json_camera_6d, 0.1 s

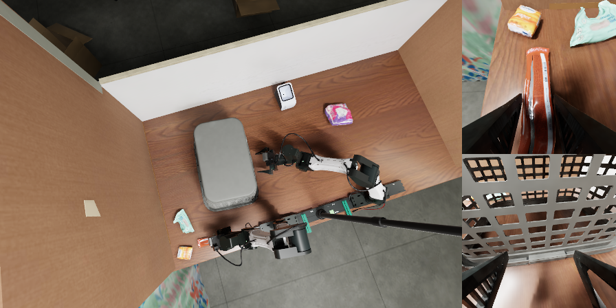R 144 46 1125, -92 16 37, -8 -97 23, 92. L -75 436 1102, -68 31 67, -22 -95 22, 48. Camera 1190, 0 -22 -97
{"right": {"position": [0.144, 0.046, 1.125], "rotation": [-0.394, -0.183, -0.901, -0.079, -0.970, 0.232], "gripper": 0.092}, "left": {"position": [-0.075, 0.436, 1.102], "rotation": [-0.701, -0.003, -0.713, -0.218, -0.951, 0.219], "gripper": 0.048}}

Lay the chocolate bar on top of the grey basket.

{"right": {"position": [0.144, 0.046, 1.125], "rotation": [-0.394, -0.183, -0.901, -0.079, -0.970, 0.232], "gripper": 0.093}, "left": {"position": [-0.075, 0.437, 1.102], "rotation": [-0.700, 0.004, -0.715, -0.229, -0.948, 0.219], "gripper": 0.039}}
